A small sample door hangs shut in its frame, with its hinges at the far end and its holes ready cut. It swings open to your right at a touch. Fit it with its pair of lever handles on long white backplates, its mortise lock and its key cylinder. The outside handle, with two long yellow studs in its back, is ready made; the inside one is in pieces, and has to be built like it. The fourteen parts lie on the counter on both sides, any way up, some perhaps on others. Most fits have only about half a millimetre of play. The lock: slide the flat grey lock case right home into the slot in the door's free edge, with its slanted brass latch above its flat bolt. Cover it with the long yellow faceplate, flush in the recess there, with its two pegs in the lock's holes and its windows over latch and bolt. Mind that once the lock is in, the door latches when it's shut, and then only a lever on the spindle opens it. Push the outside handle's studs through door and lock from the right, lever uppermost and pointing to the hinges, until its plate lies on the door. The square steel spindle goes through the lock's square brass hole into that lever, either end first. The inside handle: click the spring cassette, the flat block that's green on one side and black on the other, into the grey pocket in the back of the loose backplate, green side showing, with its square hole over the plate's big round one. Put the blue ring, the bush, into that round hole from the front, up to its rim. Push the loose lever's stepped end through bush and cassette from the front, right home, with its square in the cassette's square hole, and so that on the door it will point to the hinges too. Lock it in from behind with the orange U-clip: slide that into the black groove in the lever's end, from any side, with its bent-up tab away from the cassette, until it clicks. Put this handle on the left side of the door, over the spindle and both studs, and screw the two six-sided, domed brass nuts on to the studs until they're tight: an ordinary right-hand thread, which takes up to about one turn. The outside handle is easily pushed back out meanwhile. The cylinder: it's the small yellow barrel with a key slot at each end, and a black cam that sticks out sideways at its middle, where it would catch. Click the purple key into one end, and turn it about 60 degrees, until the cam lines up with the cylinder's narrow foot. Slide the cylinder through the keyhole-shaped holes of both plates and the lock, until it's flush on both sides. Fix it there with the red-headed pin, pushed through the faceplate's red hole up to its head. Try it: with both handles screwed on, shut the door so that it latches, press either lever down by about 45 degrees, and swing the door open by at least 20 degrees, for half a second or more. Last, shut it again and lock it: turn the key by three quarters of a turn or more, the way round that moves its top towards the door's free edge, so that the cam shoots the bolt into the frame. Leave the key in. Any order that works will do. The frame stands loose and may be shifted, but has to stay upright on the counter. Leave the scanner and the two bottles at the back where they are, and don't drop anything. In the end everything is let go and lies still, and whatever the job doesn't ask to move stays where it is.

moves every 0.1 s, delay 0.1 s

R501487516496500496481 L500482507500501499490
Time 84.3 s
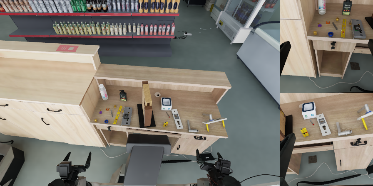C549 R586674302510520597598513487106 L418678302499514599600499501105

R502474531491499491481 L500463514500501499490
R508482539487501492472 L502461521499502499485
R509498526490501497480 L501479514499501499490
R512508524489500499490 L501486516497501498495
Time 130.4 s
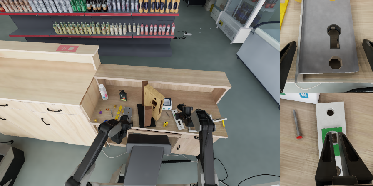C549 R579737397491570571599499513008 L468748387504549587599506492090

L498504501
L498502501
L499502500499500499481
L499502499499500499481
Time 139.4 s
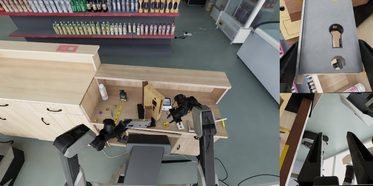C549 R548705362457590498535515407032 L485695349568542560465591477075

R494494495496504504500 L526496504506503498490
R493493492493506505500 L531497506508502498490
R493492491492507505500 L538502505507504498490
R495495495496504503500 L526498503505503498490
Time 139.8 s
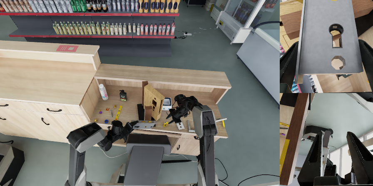C549 R546702359451587495526509404032 L495701349570542558462591481075

R495494495496504503506 L525496505506502498490
R492492492494506505506 L531496507508502498490
R492492492494506505500 L536500505507503498490
R495494494496504503500 L527496503506503497490
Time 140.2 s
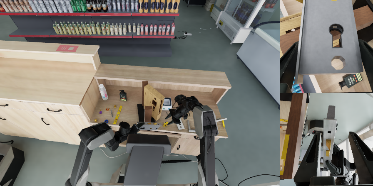C549 R543700357445583493518503402038 L505706350571541557459590486075

R495497496497503502500 L522492505506502497490
R494498496497503502500 L520490506506501497490
R494499496497503502500 L520491505505501497490
R494499497498502502500 L518491504505501497490
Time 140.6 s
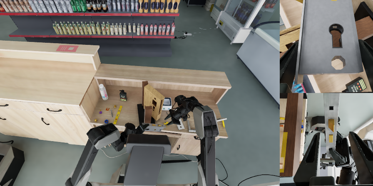C549 R542699356443582492514500401038 L510709350571541557458590488075

R495499497499501502500 L515490504505501497490
R496499498499501502500 L513488504505501496490
R497499498 L512486504504501496490
R497499499499502501500 L512485504505500496490
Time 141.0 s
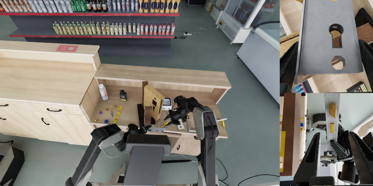C549 R541699355441580491512498401038 L514712350572541556457590489075

R496499499 L512485504505500496490
R496499499499501501500 L512486504505501496490
R497499499 L509485504504501496490
L507483504504500496490
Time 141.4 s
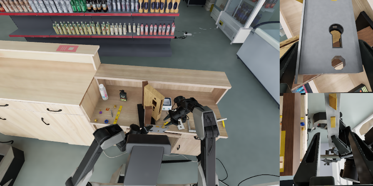C549 R540699355440580491510497401038 L516713350572541556456590491075

L506482504504500496490
L505482504504500496490
L505482503504500496490
L505482503504500496490
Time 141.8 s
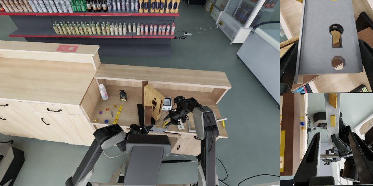C549 R539699355440580491510497401038 L516712350572541556457590491075

L504485503503500496490
L502490503502500498490
L501496501
hold
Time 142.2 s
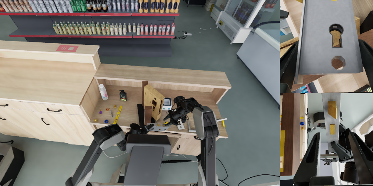C549 R539699355440580491510497401038 L517708351573537557460591493075

hold
hold
R500503500500499501500
R500506501500498502500
R501509501501497502500
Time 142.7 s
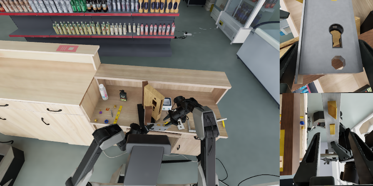C549 R539699354439579491512498401038 L517708351573537557459591493075

R501511502500497502500
R502511502500498502500
R503510502
R503506501
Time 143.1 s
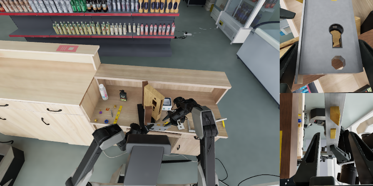C549 R539702355437577490515500401038 L517708351573537557459591493075

R502504500
R501503501
R502502501
R502502501
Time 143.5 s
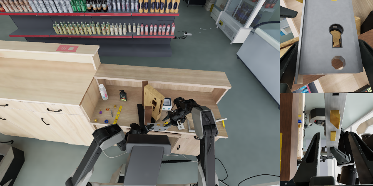C549 R539702355437577490515499401038 L517708351573537557459591493075

R502502501
R501502501
hold
hold
hold
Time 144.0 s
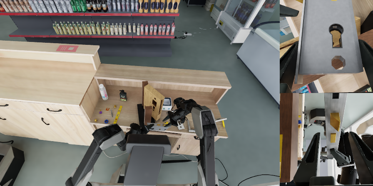C549 R539703355437577490515499401038 L517708351573537557459591493075

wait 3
R496504499499499500500
R493507498
R491508497498499500500
R492506496
R493506497
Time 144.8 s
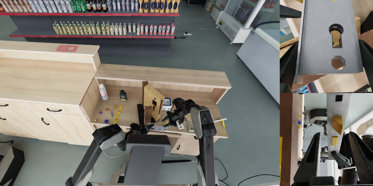C549 R537705355437577489516498401038 L517708351573537557459591493075

R494506497
R493507496498499500500
R493507496
R494506497
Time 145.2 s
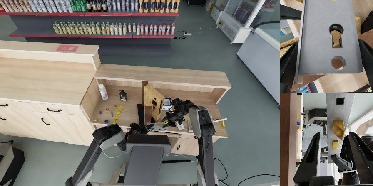C549 R535707355437577487516497401038 L517708351573537557459591493075

R496503498
R497501498
R498501498499500500483
R498501498499499500483
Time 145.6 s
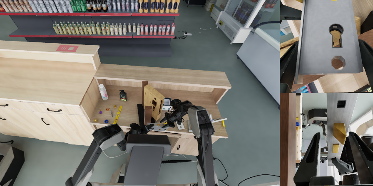C549 R535708355437577487517497401031 L517708351573537557459591493075

R498500498499500500490
R498500499
hold
hold
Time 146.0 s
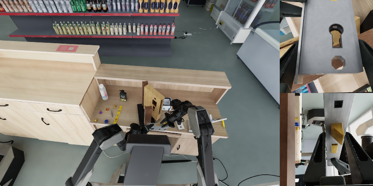C549 R535708354437577487516496401024 L517709351573537557459591493075

R499500499500499500477
R499500499
hold
hold
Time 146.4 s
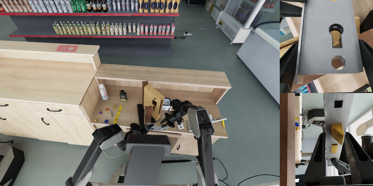C549 R535708354437577486517496401024 L517709351573537557459591493075

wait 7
L501500500500500499515
L501500500500500499515
L500500500500500500512
L498504500
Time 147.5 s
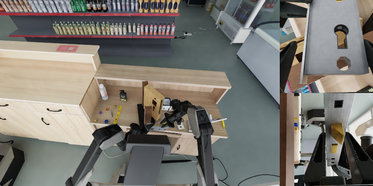C549 R534709354438577486517496402024 L518708351574535557461592494089

L498504501
L498503501
L498503501
L491499496
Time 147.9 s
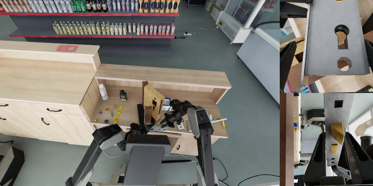C549 R534709354437577486517496402024 L518708351574536557460592494089

L484495491500499500500
R502500502 L476491485
R503500503 L471491480
R502500503 L478489482498498500500
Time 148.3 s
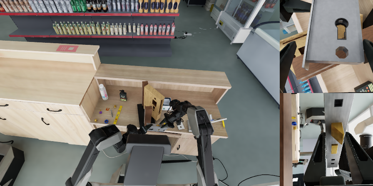C549 R534708354438577485518495402024 L510702346574533558463593495089

R501500502 L486489486496496499500
R503495503508497500490 L493498491496497501500
R507493504515493498490 L496506494497499502500
R510490504517492497490 L496512497497500503500
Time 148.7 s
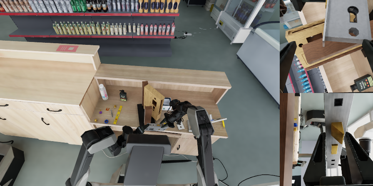C549 R535709355440579489523504403024 L509696344574531560466594494089

R510488505517493498490 L496512497497500503500
R510489504517493498490 L496512497497500503500
R509490503517492497490 L496512497497500503500
R509490503517492497490 L497509498498500502500
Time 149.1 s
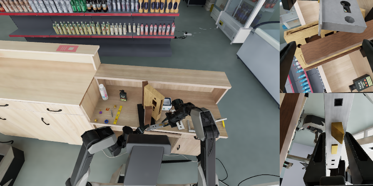C549 R539706356445583501535525410024 L508698343573533560464593492089

R508490504517492497490 L498505499
R509490504517492497490 L499502500
R508490504517492497490
R509490504517493497490
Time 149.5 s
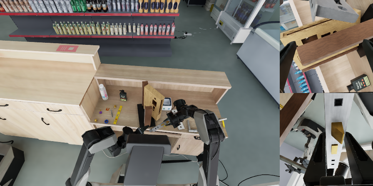C549 R542704358448584515549543425024 L508700343573534559463593492089

R509490504517493497490
R509490504516493497490 L512495508498496497500
R508491504515494498490 L523490515496491494500
R506492504512496499490 L526487515498493494500
